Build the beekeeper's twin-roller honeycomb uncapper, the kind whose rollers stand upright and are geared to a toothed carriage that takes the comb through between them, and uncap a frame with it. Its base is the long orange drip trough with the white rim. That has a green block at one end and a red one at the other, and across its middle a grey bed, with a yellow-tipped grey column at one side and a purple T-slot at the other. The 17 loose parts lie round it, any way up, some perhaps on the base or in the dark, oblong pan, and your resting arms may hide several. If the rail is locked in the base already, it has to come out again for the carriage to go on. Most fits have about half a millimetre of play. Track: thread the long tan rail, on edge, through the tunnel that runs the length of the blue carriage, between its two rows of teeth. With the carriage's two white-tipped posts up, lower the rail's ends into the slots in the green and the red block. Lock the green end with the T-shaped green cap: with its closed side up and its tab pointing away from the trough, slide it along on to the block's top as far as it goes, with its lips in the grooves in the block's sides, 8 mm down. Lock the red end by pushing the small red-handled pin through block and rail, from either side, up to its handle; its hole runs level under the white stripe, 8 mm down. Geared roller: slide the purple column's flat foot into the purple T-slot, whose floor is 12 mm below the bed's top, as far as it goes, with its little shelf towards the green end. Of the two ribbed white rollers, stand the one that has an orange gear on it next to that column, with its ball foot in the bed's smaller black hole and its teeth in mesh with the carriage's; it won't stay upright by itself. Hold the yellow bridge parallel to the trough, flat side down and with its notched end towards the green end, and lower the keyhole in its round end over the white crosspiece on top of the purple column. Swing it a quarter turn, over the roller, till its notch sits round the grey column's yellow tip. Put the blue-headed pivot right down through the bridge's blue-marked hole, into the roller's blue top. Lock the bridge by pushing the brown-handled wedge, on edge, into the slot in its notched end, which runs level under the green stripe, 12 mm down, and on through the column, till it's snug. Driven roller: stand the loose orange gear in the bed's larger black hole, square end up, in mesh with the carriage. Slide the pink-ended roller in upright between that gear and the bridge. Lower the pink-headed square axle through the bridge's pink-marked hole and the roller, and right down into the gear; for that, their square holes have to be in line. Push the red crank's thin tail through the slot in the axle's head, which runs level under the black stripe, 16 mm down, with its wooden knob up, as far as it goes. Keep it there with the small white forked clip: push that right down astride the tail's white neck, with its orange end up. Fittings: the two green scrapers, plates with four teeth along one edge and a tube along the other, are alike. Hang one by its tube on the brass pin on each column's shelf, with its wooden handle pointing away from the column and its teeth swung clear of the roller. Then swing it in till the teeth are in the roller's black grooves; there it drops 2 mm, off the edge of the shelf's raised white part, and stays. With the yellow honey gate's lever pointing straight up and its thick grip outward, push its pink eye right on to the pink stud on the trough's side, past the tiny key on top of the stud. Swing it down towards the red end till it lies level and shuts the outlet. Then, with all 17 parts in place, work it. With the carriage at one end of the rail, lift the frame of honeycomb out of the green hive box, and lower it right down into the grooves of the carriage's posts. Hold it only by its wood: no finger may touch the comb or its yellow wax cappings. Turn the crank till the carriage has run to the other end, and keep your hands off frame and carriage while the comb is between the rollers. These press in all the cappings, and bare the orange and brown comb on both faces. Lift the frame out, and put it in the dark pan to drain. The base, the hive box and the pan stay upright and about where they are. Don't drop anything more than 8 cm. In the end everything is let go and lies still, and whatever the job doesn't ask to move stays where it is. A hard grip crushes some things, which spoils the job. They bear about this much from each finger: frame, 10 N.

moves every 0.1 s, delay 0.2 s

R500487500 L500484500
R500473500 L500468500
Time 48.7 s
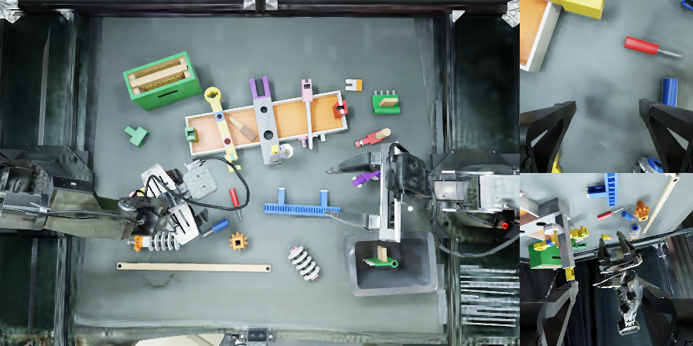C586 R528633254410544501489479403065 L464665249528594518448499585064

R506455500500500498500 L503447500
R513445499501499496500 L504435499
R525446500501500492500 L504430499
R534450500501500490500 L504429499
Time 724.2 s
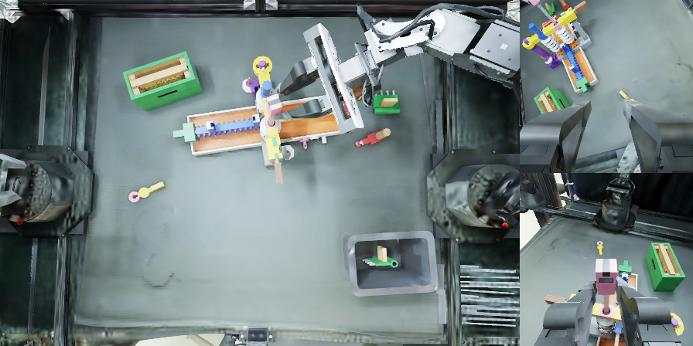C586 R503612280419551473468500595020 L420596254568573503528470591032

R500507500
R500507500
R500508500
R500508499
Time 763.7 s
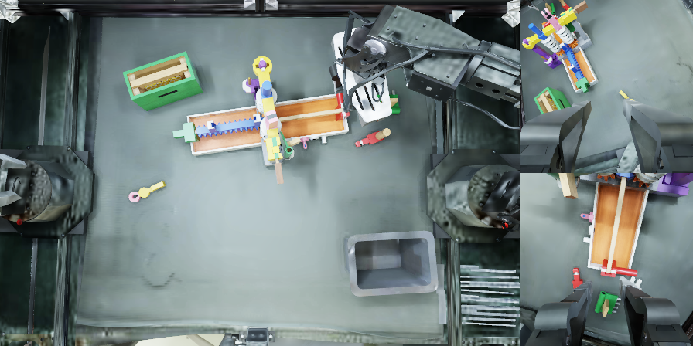C586 R539643294507600495475507597032 L420596254568573503528470591032

R540514511499510491500
R540514510499510491500
R538514507500509492500
R533514504500508493500
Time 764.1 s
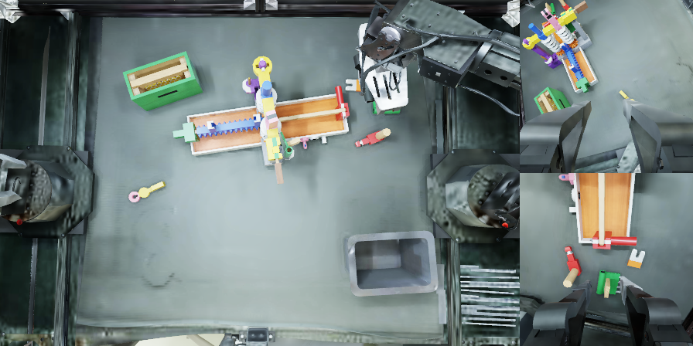C586 R551647299516598493488509599032 L420596254568573503528470591032

R528513502499507494500
R523512501499506495500
R518513499500504496500
R513513498500502497500
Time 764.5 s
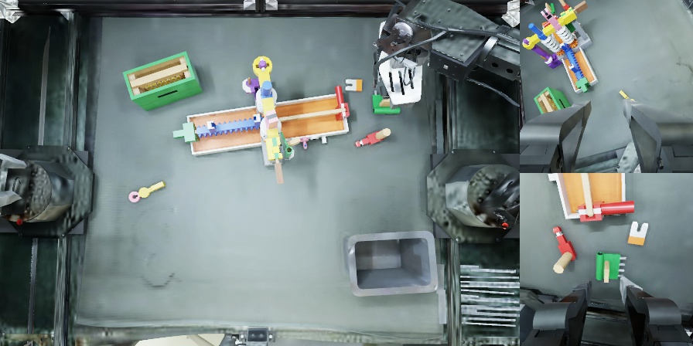C586 R560652302522597491497510599032 L420596254568573503528470591032

R510512496499502497500
R509511497499502497500
R508510497
R507511497
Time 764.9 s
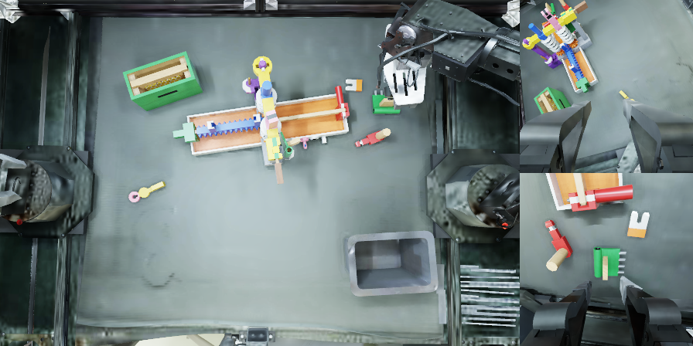C586 R563655302523597491499510600032 L420596254568573503528470591032

R507512497
R507511496
R507508496
R505506496
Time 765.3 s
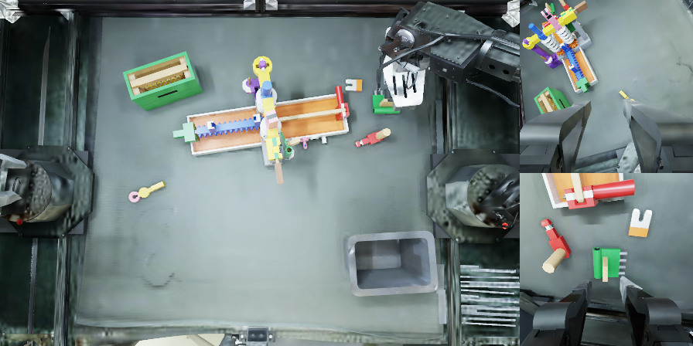C586 R563657302523597491499509600032 L420596254568573503528470591032

R505504497
R505504497
R505504497
R505504497
R505504497
R505504497
R505504497
R503503498
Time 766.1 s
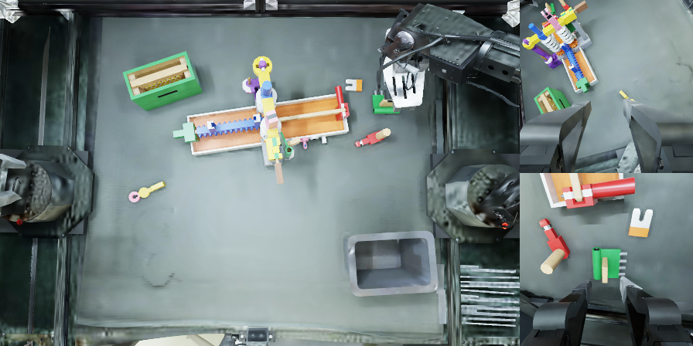C586 R564658302524597491499510600032 L420596254568573503528470591032

R502502498
R501501498
hold
hold
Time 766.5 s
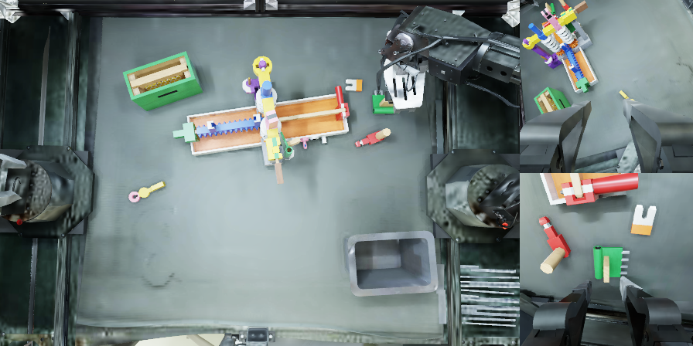C586 R565659301525596490500510599032 L420596254568573503528470591032

R501503499
R502506499
R502506499
R503507499
R502508499
R502507499
R502506499
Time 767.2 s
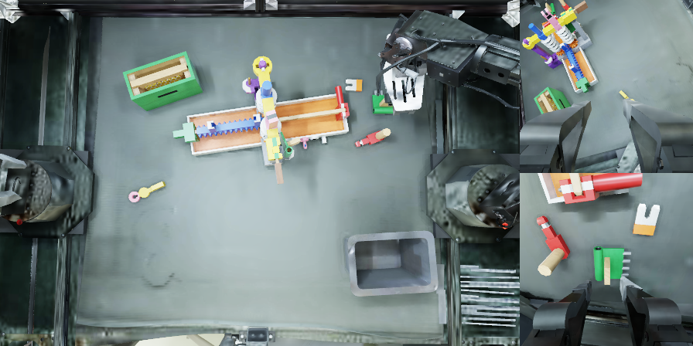C586 R565661301525596490500510599032 L420596254568573503528470591032

R503507499
R503506499
R503507499
R503508498
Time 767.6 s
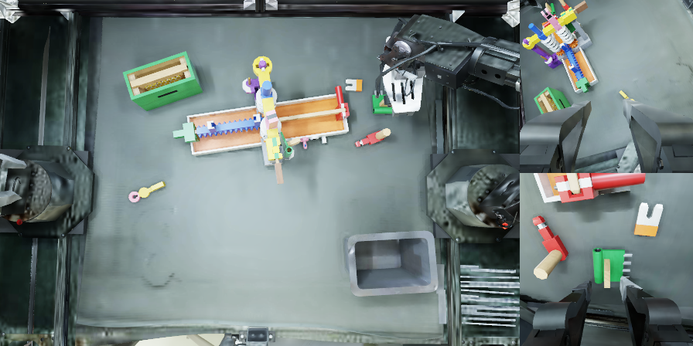C586 R566663301525596490500510599032 L420596254568573503528470591032

R502507499
R502507499
R503508498
R503507499
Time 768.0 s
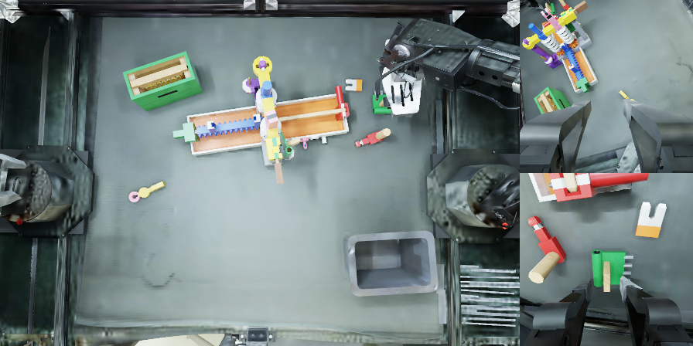C586 R567665300525596490500510599032 L420596254568573503528470591032

R503507499
R503508499
R503507499
R502506499
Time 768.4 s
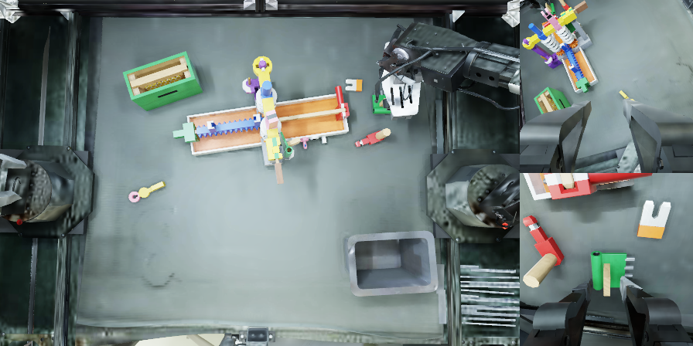C586 R567668300525596490500510599032 L420596254568573503528470591032

R502505499
R502504499
R502504499
R502503499
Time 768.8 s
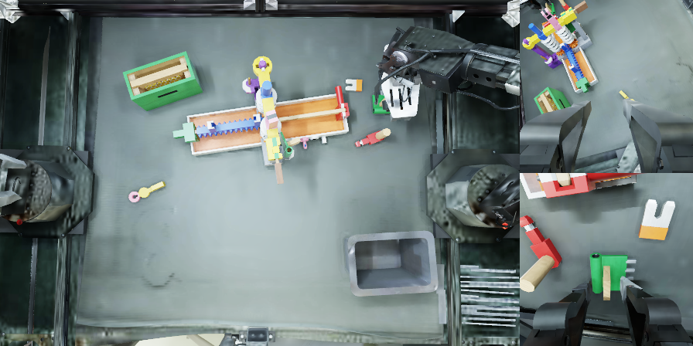C586 R568669300525596490500510600032 L420596254568573503528470591032

R501502499
hold
hold
hold
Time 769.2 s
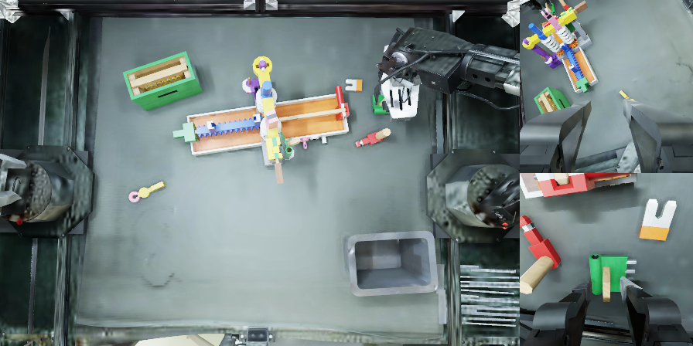C586 R568670300525596490500510599032 L420596254568573503528470591032

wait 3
R500500500500500500468
R500500500500500500468
R500500500500500500482
R500500500500500500493
R500500500500500500493
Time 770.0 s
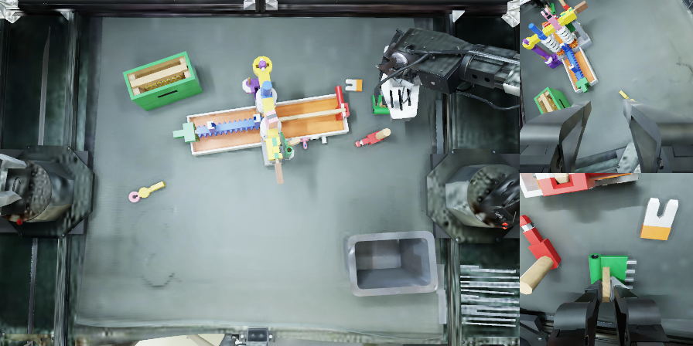C586 R568670300525596490500510599008 L420596254568573503528470591032

R500500500500500500493
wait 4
R500484500
R500468500
R493450505503499503493
R485439511506498506493
R477436513507495507493
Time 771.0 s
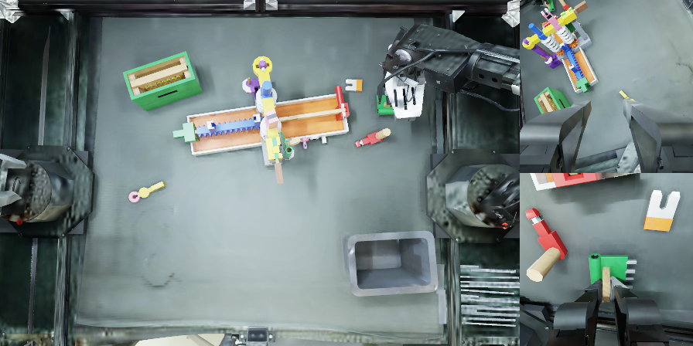C586 R569663299526596490501511599008 L420596254568573503528470591032

R471436512508492508493
R464438509508489509493
R460438506508487509493
R458440502508485508493
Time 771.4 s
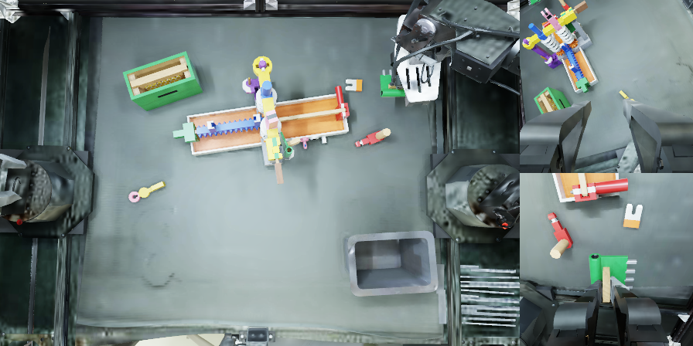C586 R561642303519598498494503600008 L420596254568573503528470591032

R456440498508483508493
R453443493507482508493
R451445489507481508493
R449451484506479507493
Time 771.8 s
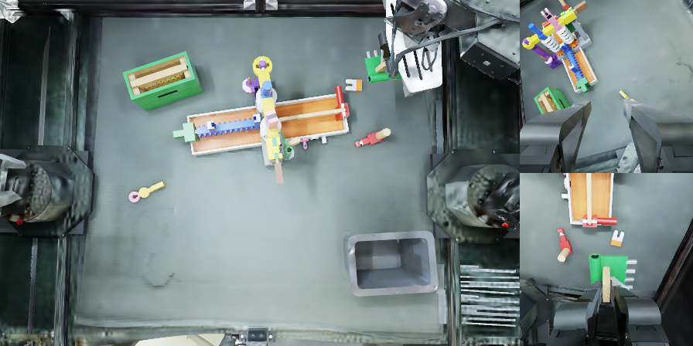C586 R548624302511599508477494597008 L420596254568573503528470591032

R447456480506478506493
R452466478504480505493
R457474478503482504493
R461479479503484503493
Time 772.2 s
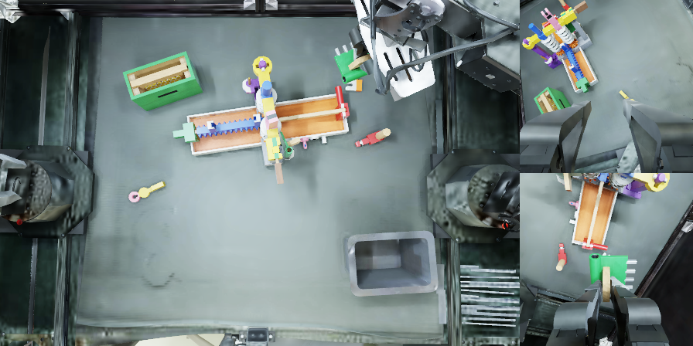C586 R532610296502599515456487589008 L420596254568573503528470591032

R474485486502489503493
R474488483502489502493
R471491480502487501493
R464491473502484501493
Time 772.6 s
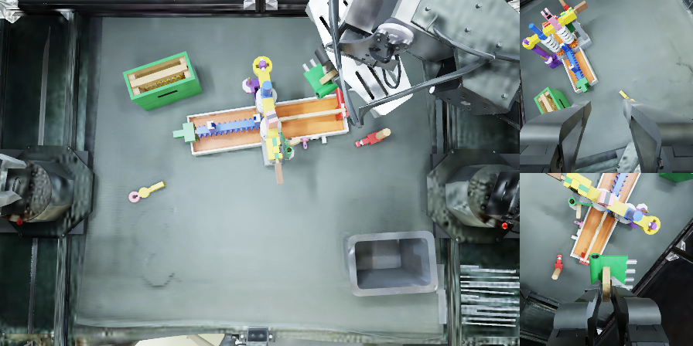C586 R523607290498599517444485582008 L420596254568573503528470591032

R474492479502488502493
R475495479501489502493
R473498477501488501493
R468500471501485500493
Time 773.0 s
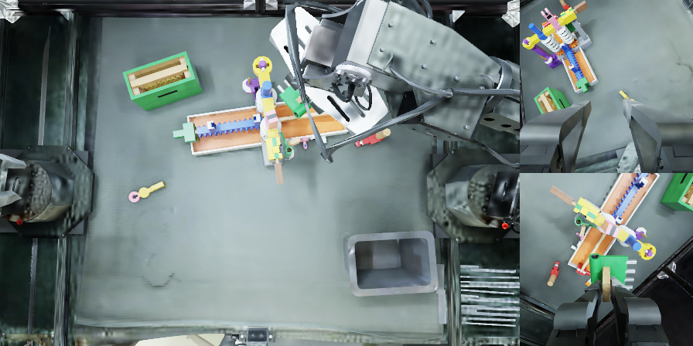C586 R514607283497598518434485573008 L420596254568573503528470591032

R477498477501489501493
R479501477501489501493
R477505475501489500493
R473509470501487499493
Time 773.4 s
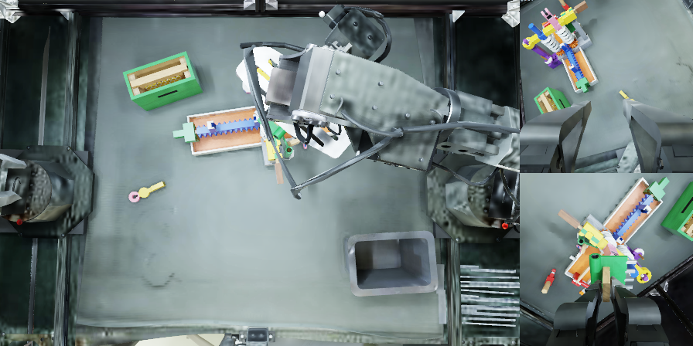C586 R507610275497598517425486564008 L420596254568573503528470591032

R480503476501490500493
R482505478501490500493
R481509477501490499493
R478515471501488499493
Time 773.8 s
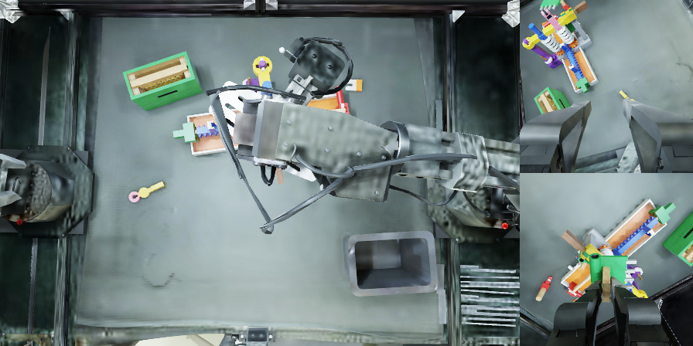C586 R500615268499598518418489556008 L420596254568573503528470591032

R484507477501491500493
R486509478501491500493
R485513478501491499493
R483519474500490499493
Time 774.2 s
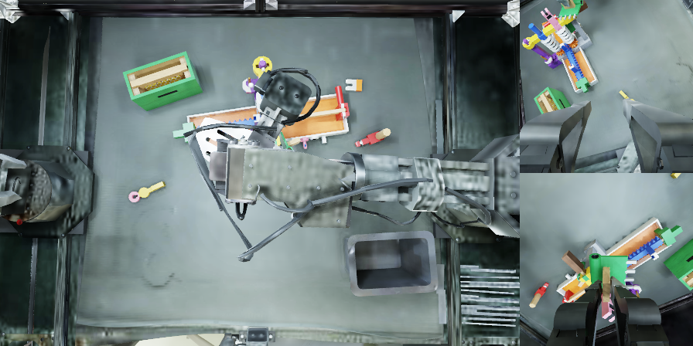C586 R496623261502598518412493548008 L420596254568573503528470591032

R487510478500492500493
R488512480500493500493
R488517480501492499493
R488523477501491498493
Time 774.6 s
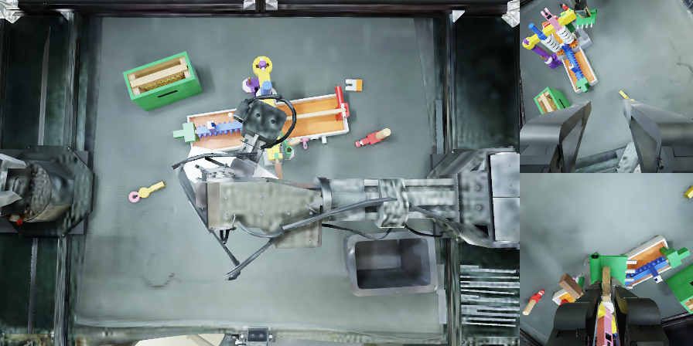C586 R493631254506598518409497541008 L420596254568573503528470591032

R490511480500493500493
R492514483500494500493
R492519484500494500493
R493527482500493498493
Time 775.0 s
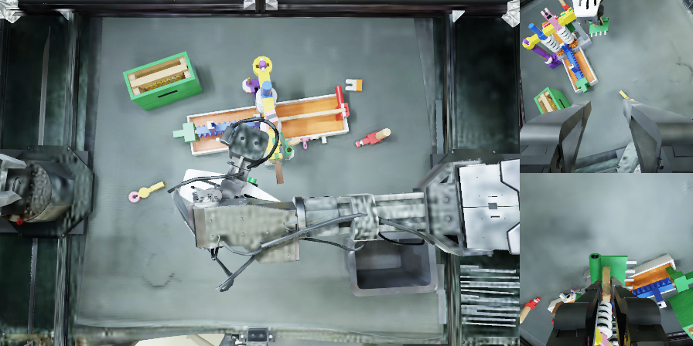C586 R491641249509598520406502535008 L420596254568573503528470591032

R496518485500494498493
R499520488500495498493
R501522491500496498493
R501525491500496497493
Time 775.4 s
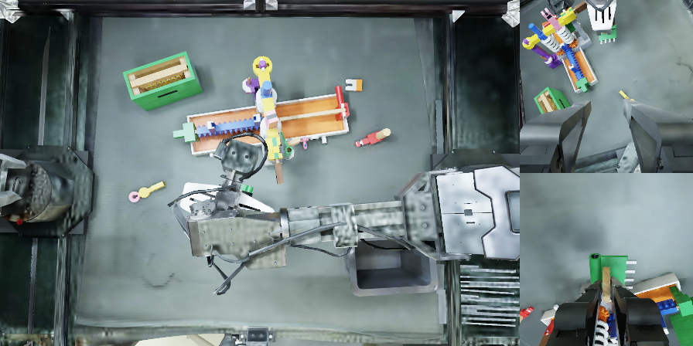C586 R490651246512597520405506531008 L420596254568573503528470591032

R500515491500497499493
R499511493500498500493
R499510493
R499509494500498500493
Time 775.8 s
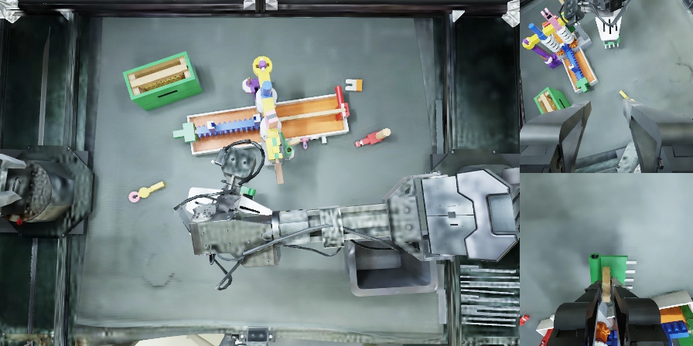C586 R491660245516597521405510529008 L420596254568573503528470591032

R499506494
R498500494
R498500494
R498500494
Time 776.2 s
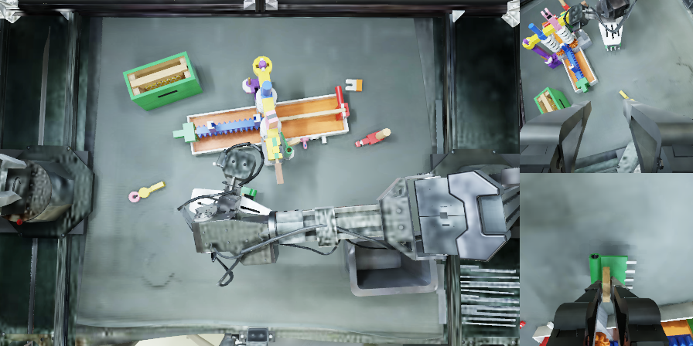C586 R491665245518596521405511529008 L420596254568573503528470591032

R498501494
R498499494
R498499494
R497500494
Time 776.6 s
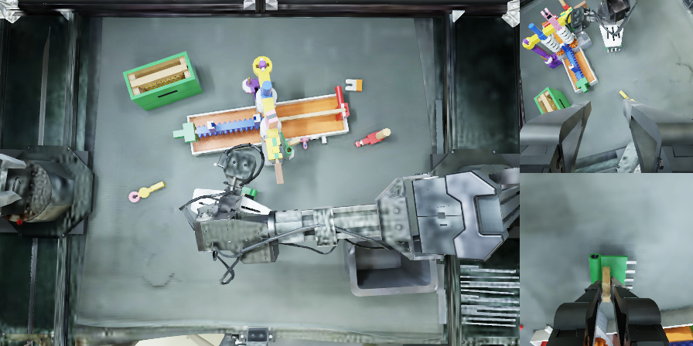C586 R492667245518596521405511529008 L420596254568573503528470591032

R497498494
R498496494
R498493494
R497493494
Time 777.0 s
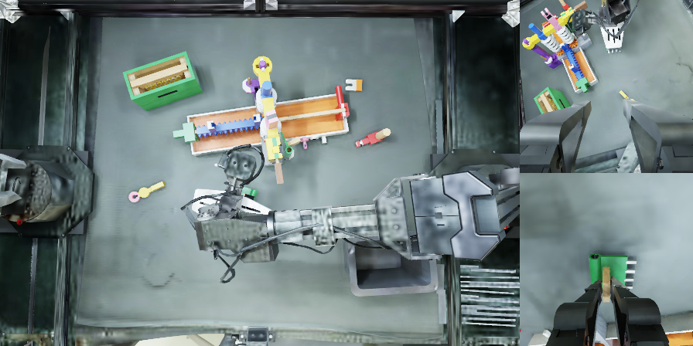C586 R492669245518596521405511529008 L420596254568573503528470591032

R497492495
R497492494
R497492495
R497492495
R497492495
R497492497
R497493499
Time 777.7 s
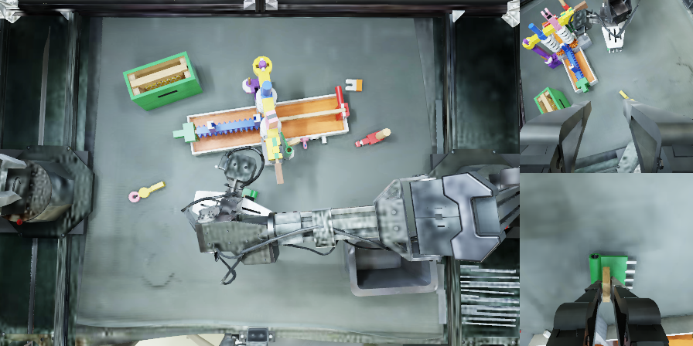C586 R492669243518596521405511528008 L420596254568573503528470591032

R497493500
R497493500
R497493500
R497493500
R497493500
R497494500
R498495500
R498496500
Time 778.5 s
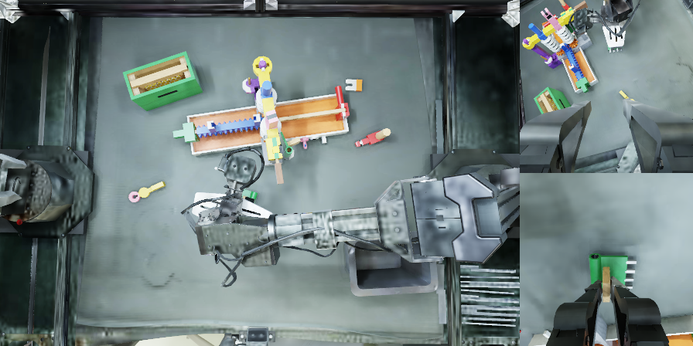C586 R491668243517596521404511528008 L420596254568573503528470591032

R499498500
hold
hold
R500502500
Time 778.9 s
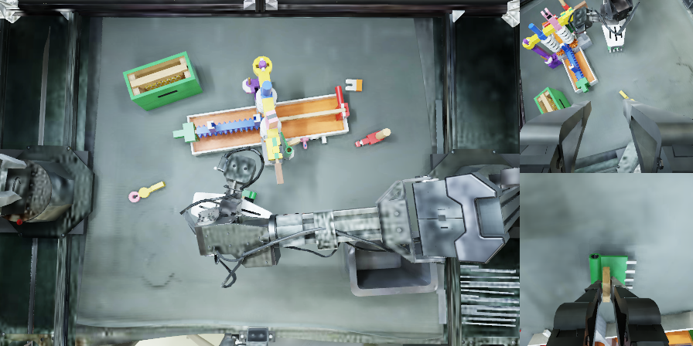C586 R491668243516596521404510528008 L420596254568573503528470591032

R500504500
R500505500
R501507500
R502509500
R503511500
R504511501
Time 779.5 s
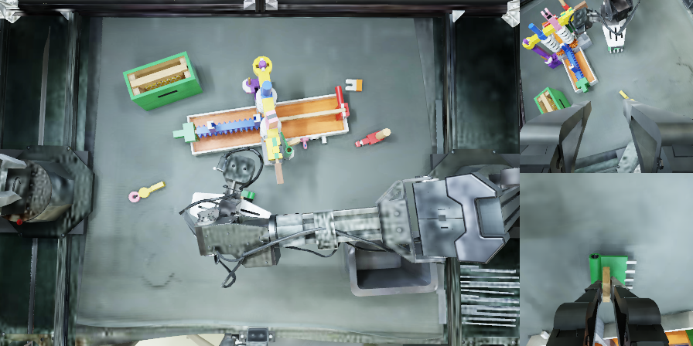C586 R490668243514597521404508527008 L420596254568573503528470591032

R504509501
R505509501501500497493
R505509501501500497493
R505509500500500497493
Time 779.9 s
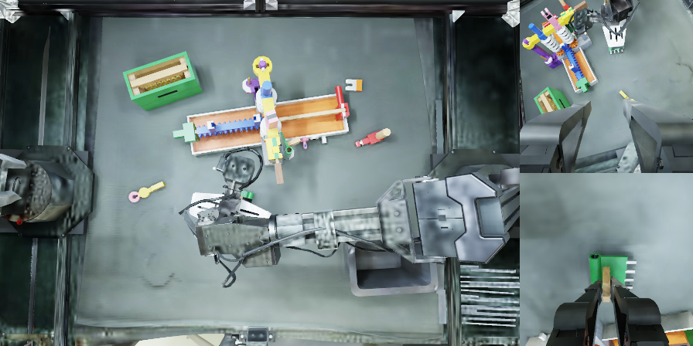C586 R490668243514597521404508527008 L420596254568573503528470591032

R504509500500500497493
R504509500
R504509500
R504510500
R504510500
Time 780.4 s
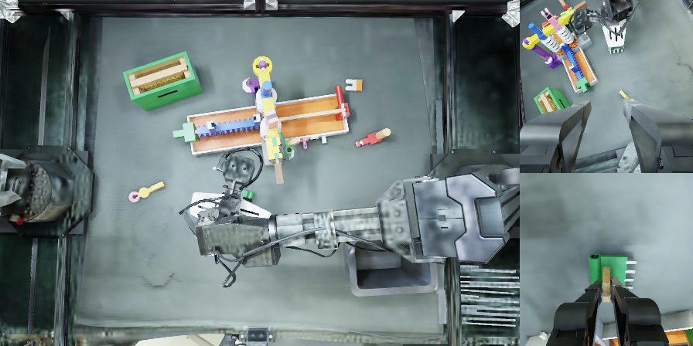C586 R490668243514597521404508528008 L420596254568573503528470591032

R504510500
R503509500
R504509500
R504510500
R503509500
R503509500
R504510500
R504510500
R503509500
R503509500
R504510500
R504510500
R503509500
R504510500
R504510500
R503509500
R504509500
R504510500
R503509500
R504510500
R502510500500500499493
R500510500
R501510500
R503510500
R503510500
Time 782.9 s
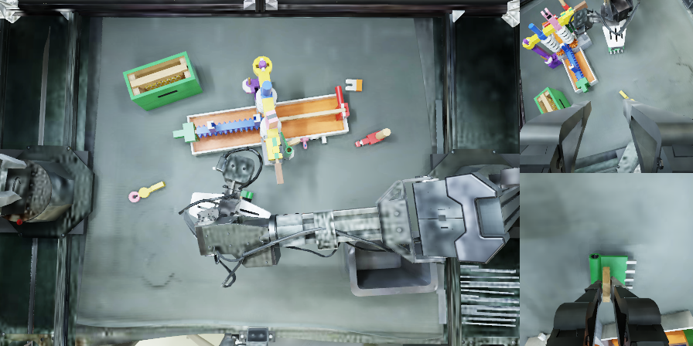C586 R489668243513597521404507527008 L420596254568573503528470591032

R503510500
R503510500
R503508500
R502505500
R501502500
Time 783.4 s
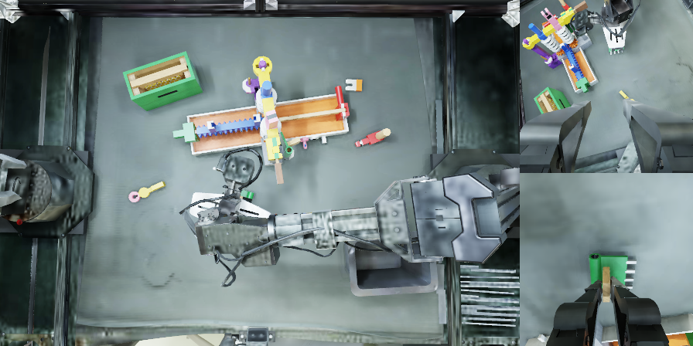C586 R490670243514597521404508528008 L420596254568573503528470591032

R501502500
R501503500
R501502500
R501503500
R501502500
R501502500
R501503500
R501503500
R501502500
R501503500
R501502500
R501503500
R500500500
R500500500
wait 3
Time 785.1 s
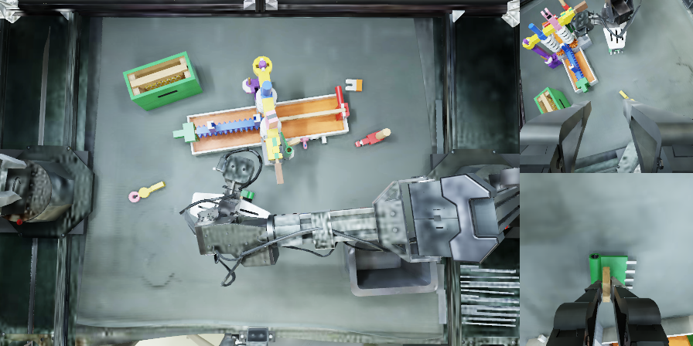C586 R490670243515597521404509528008 L420596254568573503528470591032

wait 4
R500501500500500500517
R500500500500500501517
R500500500500500500513
hold
R501498501
R500497501
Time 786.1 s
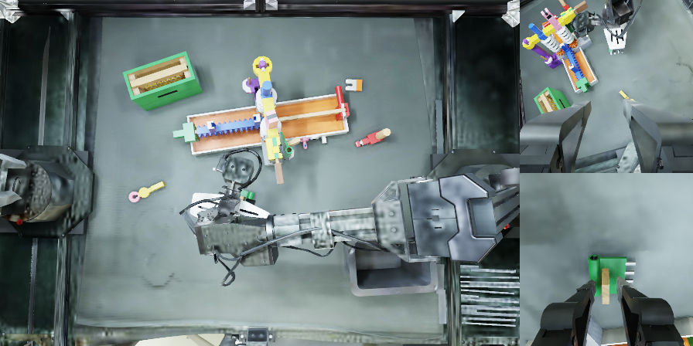C586 R490671243515597521404509528024 L420596254568573503528470591032

R500497501
R497482497
R495467494
R492449495500500503500
R490439496499500505500
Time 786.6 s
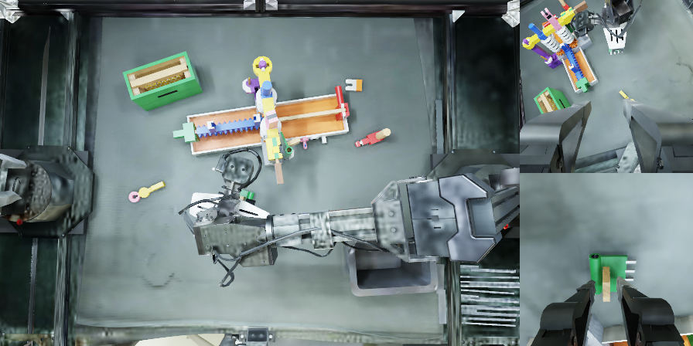C586 R489667243516596521405510529024 L420596254568573503528470591032

R493432508497503508500
R497428520496505511500
R503431533496507512500
R508435543496508511500
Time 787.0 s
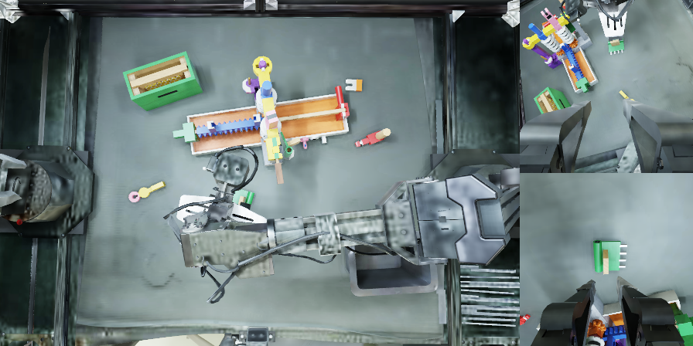C586 R488649242512598518405506530024 L420596254568573503528470591032

R516442546496508510500
R523448545496509509500
R529453545496509509506
R532458545496509508506
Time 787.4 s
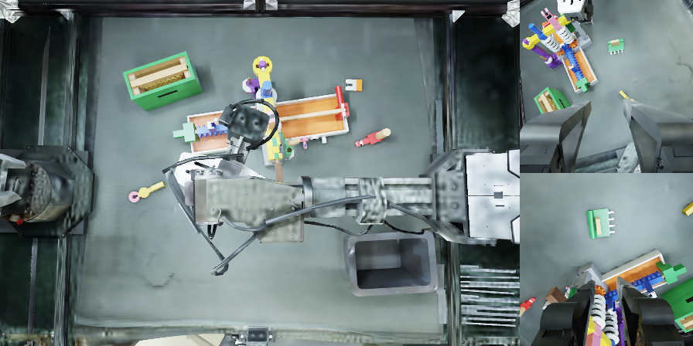C586 R491630257502599512408497539024 L420596254568573503528470591032

R532467540497508507507
R532474534497508506505
R530479529497507506500
R520486519498504504500
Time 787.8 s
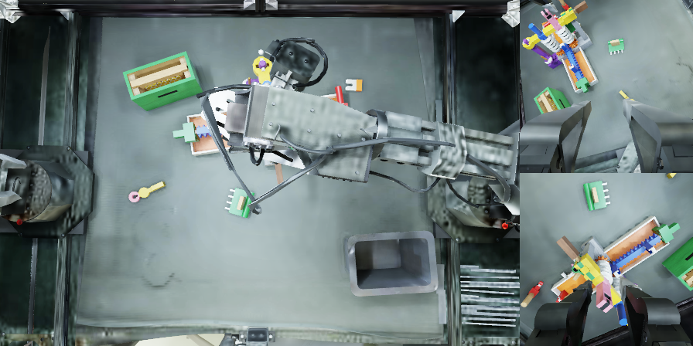C586 R501618271495600508413492549033 L420596254568573503528470591032

R523489519499505504500
R528489520498506504500
R534488523498507505500
R525491519498505504500
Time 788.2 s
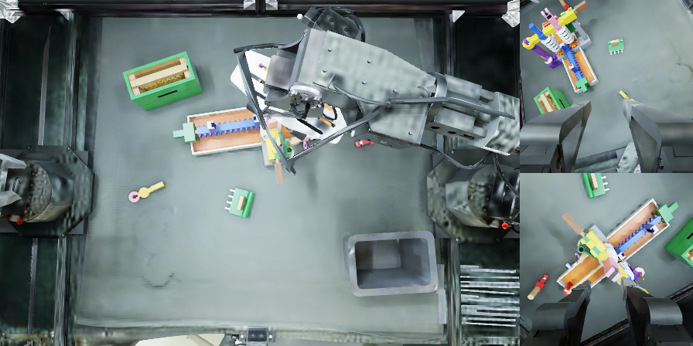C586 R508614277491599506417490554033 L420596254568573503528470591032

R526496516498506504508
R531499515498507504508
R537499518498508505500
R527499515498506503500
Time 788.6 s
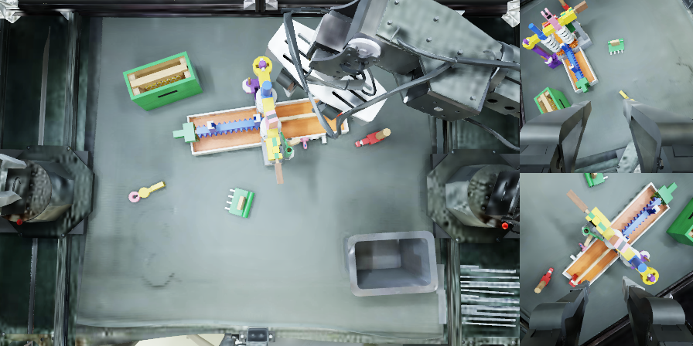C586 R518612284487599504422488561040 L420596254568573503528470591032

R527504512498506503505
R532508509497507503505
R539509512497509504500
R528507510498507503500
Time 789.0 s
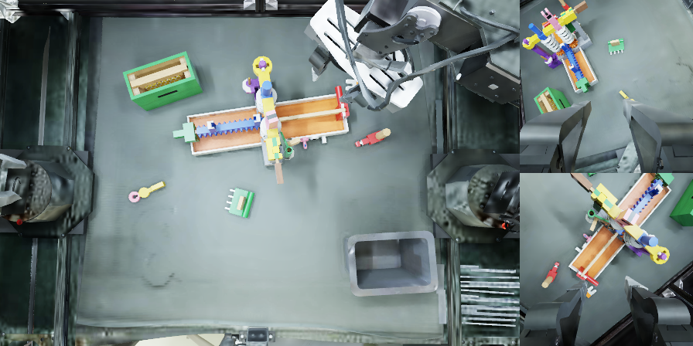C586 R528613288483599502428486568045 L420596254568573503528470591032

R527512506498507502500
R529518503497507503500
R536522505497509503500
R526516505498507502500
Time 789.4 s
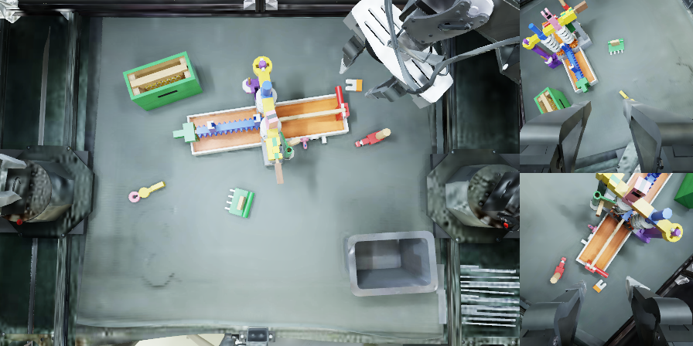C586 R538616290480598501435486574045 L420596254568573503528470591032

R523519501497507502500
R525524497496507502500
R531530498496509502500
R523521500498507501500
